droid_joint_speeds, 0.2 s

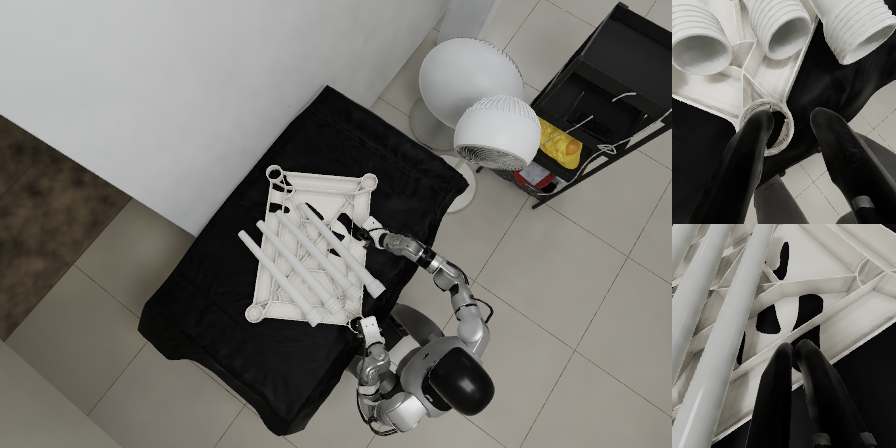R joints -57 -37 34 38 64 45 -4, 447 -152 90, 70 21 -68, 18 -98 -12, 0. L joints -9 19 -19 -42 -86 81 67, 225 41 72, 60 -30 -74, -45 -90 0, 29. Camera 279 118 1455, 18 -16 -97, -68 -73 0

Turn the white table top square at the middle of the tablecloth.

[0.14, 0.27, 0.15, 0.41, -0.24, -0.47, 0.22, 1.00, -0.04, -0.02, -0.12, 0.31, 0.16, -0.02, -0.11, 0.58]
